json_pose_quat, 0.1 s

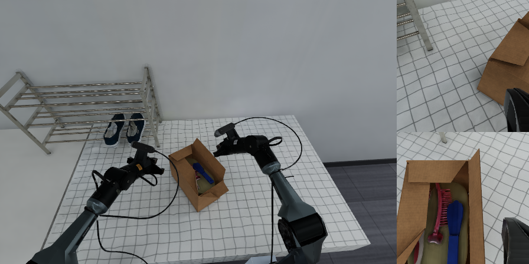R 419 -121 282, 51 43 -74, 56 -82 -9, 0. L 368 145 270, 70 -29 -65, -38 -92 0, 0. Camera -73 -9 926, 67 -3 -74, -4 -100 1
{"right": {"position": [0.419, -0.121, 0.282], "rotation": [0.144, -0.897, -0.260, -0.329], "gripper": 0.000}, "left": {"position": [0.368, 0.145, 0.270], "rotation": [0.081, 0.892, -0.178, 0.409], "gripper": 0.000}}

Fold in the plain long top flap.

{"right": {"position": [0.430, -0.119, 0.275], "rotation": [0.141, -0.887, -0.304, -0.316]}, "left": {"position": [0.368, 0.145, 0.271], "rotation": [0.080, 0.892, -0.179, 0.408]}}
